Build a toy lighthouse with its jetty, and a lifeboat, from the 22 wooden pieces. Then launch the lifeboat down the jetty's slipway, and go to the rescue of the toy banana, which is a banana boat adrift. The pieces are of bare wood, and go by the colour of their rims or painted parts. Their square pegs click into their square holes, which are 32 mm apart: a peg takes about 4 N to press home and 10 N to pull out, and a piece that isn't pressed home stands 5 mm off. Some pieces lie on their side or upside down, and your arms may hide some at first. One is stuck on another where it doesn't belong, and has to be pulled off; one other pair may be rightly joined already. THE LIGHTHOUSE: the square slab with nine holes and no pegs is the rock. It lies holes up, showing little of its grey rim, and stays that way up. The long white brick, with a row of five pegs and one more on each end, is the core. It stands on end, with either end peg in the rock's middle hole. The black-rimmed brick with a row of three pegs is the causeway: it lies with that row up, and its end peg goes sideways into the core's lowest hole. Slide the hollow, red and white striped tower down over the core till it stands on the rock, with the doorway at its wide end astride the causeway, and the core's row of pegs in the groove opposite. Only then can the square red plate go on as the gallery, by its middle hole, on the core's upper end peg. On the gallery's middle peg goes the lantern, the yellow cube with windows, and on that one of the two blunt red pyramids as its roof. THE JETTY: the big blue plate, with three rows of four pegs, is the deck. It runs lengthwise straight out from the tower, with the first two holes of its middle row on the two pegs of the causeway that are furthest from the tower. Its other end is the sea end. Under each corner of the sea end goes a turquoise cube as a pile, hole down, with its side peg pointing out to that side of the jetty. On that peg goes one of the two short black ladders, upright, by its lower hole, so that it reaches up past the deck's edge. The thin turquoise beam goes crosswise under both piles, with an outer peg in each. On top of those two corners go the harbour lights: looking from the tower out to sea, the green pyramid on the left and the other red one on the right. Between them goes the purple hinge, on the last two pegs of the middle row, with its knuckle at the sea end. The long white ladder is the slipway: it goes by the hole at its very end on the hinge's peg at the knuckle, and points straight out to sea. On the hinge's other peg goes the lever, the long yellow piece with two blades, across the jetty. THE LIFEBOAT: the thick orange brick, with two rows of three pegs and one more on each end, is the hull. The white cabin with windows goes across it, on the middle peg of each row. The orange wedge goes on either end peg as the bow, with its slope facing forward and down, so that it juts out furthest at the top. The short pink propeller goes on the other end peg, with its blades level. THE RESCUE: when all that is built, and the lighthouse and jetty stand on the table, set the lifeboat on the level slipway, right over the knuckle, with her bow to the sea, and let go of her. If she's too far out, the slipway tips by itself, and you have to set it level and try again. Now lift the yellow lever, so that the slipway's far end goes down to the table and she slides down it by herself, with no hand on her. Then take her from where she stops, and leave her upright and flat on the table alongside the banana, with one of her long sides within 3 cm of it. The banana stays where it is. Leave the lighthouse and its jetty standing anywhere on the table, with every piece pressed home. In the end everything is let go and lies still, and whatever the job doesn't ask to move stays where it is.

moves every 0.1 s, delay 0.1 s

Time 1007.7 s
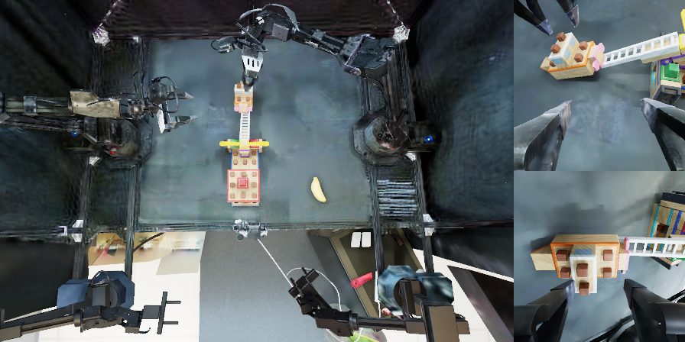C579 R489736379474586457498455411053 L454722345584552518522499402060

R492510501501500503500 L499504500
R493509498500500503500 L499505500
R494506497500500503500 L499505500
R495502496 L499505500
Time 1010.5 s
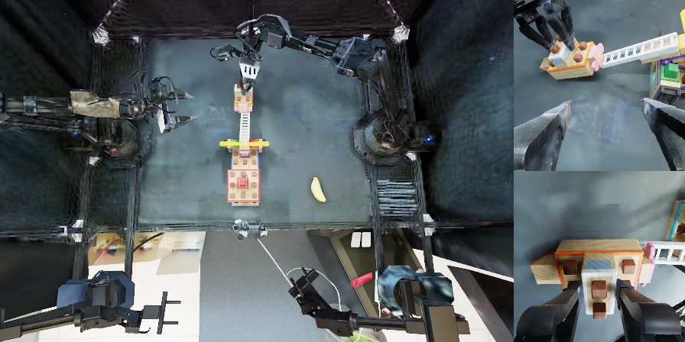C579 R486746377474586457498455411031 L454722345584552518522499402060

R496493499500500503490 L499506500
R496493499 L498507500
R497493499 L499506500
R497493500 L499506500
R496493500500500503490 L499505500
R496493499 L498506500
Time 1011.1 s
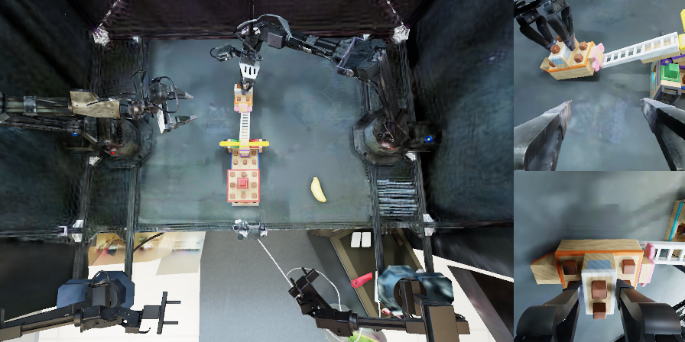C579 R486746377474586457498455411031 L454722345584552518522499402060

R496493499500500503490 L499505500
R496493499500500503490 L498507499
R497494499 L498506500
R496493499 L499506500
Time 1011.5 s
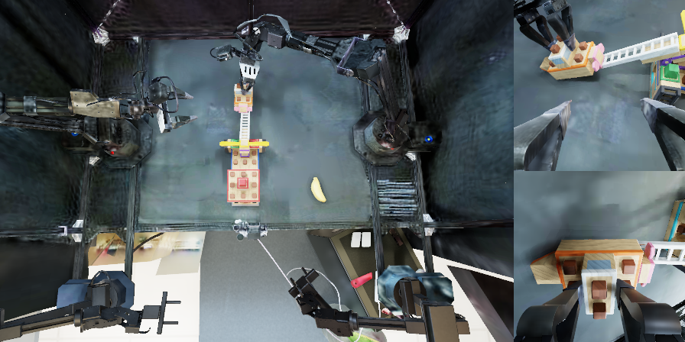C579 R486746377474586457498455411031 L454722345584552518522498403060

R496493499500500503490 L499506500
R497493499 L499506500
R496492500500500503490 L499505499
R496492500500500503490 L499505500
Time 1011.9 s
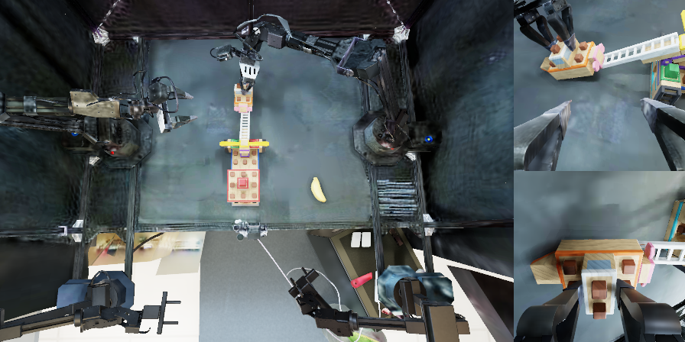C579 R486746377474586457498455411031 L454722345584552518522498403060

R496493499 L499505500
R497494500 L499506500
R497493500 L499505500
R496494499 L499505500
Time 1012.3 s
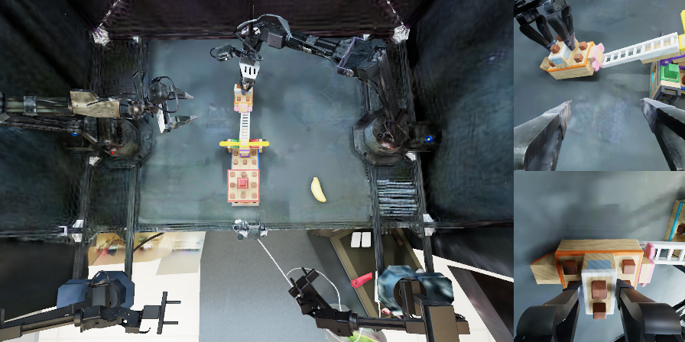C579 R486746377473586457498455411031 L454722345584552518522498403060

R497493499 L499505500
R497494500 L499505500
R498494500 L499506500
R498494500 L499505500
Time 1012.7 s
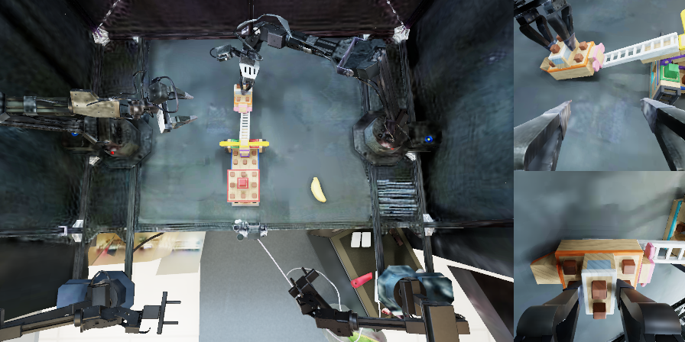C579 R486746377473586457498455411031 L454722345584552518522498403060

R498495499 L499504500
R498494500 L499504500
R498495500 L499506500
R498494501 L499505500
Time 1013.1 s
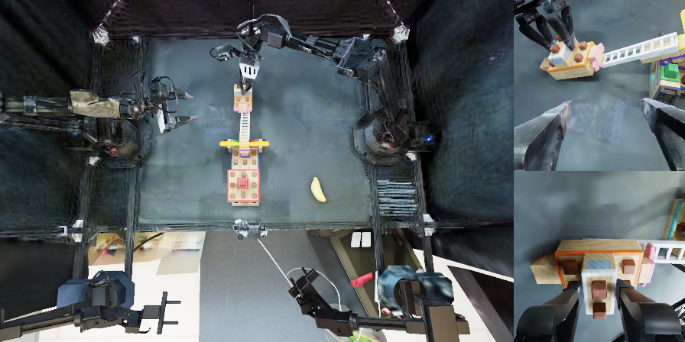C579 R486746377473586457498455411031 L454722345584552518522498403060

R498494500 L499505500
R497494501 L499505500
R498494501 L499504501
R497494501 L499506500
R498479509502501503490 L499505500
R499465516502501503490 L499505500
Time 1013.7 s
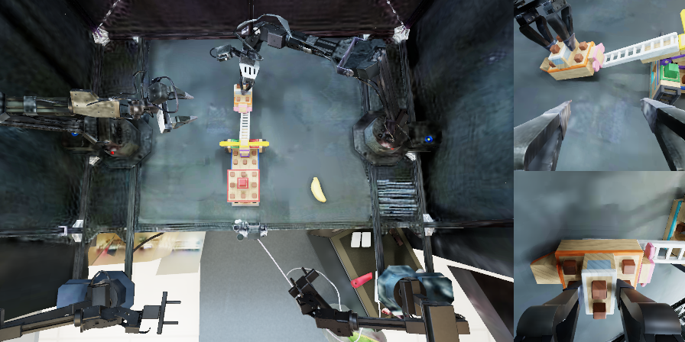C579 R486745377473586457499455411031 L454722345584552518522499402060

R503448507502501502490 L499506500
R507435498503500502490 L499506500
R512430485504499502490 L499505500
R516429477504499501490 L499505500
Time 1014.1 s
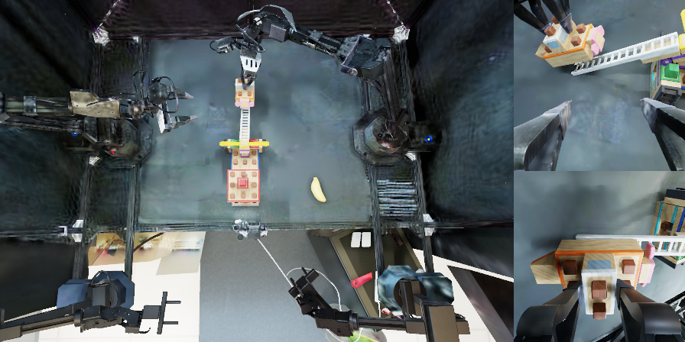C579 R489732377475587457498455411031 L454722345584552518522499402060

R519434468504498500490 L499505500
R522439463504497499490 L499504500
R521452463504497499490 L498505500
R518462463504498499490 L499505500
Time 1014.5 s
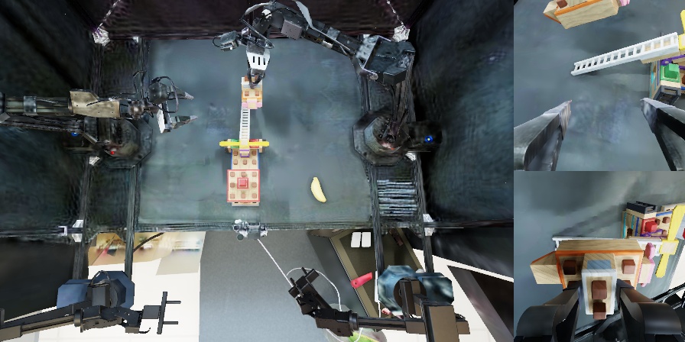C579 R496713366478589460499459409031 L454722345584552518522498402060

R516470465504498499490 L499505500
R514476463505498499490 L499505500
R513482461505498499490 L499505500
R512485461506497499490 L499505500
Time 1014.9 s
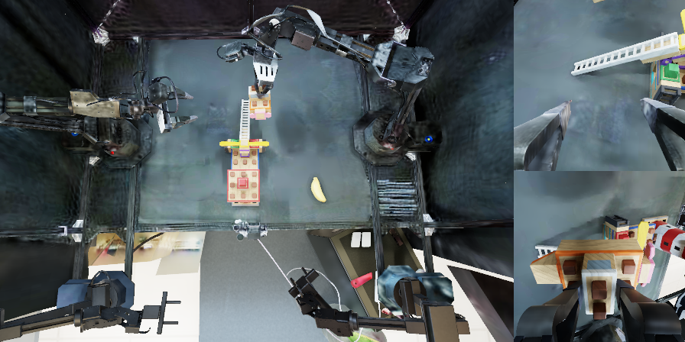C579 R501707353483591463500463407031 L454722345584552518522499402060

R512489460506497500490 L499505500
R513491459506497500490 L499505500
R513493461506497500490 L499506500
R515494461506496501490 L499506500
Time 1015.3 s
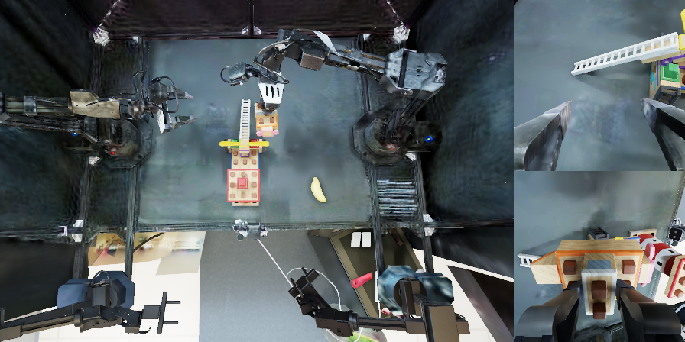C579 R506705339487594468503469405031 L454722345584552518522498403060

R517495462506496501490 L499506500
R517495463507497501490 L498506500
R519496463507496502490 L499505499
R521497465507496502490 L499504500
